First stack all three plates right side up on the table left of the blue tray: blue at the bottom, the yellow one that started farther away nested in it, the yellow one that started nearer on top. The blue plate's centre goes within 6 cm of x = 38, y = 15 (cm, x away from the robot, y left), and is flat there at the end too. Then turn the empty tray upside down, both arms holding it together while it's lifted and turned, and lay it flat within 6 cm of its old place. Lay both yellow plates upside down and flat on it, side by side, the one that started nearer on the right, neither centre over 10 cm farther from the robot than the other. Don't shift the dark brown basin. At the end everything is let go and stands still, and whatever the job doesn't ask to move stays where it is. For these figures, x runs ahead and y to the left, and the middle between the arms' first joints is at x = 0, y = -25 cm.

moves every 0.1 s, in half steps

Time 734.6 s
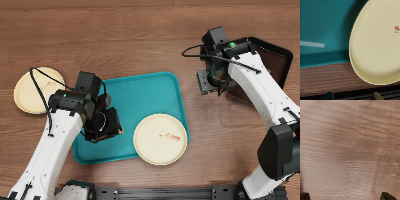C570 R547694330500600504599500516050 L474690292541591492589462527028

L505524484488500501500
L505524484488500501500
L505520488490500501500
L502512492
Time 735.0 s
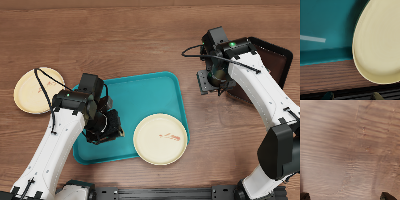C570 R547694330500600504599500516050 L475692291541591488589464528028

L502506496
hold
hold
hold
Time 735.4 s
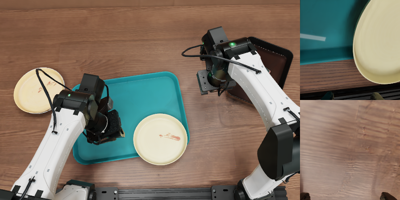C570 R547694330500600504599500516050 L475693290541591488589464529028

hold
L506514498502500500500
L514528497504500498500
L525548489504500498500
L533558486506498498500
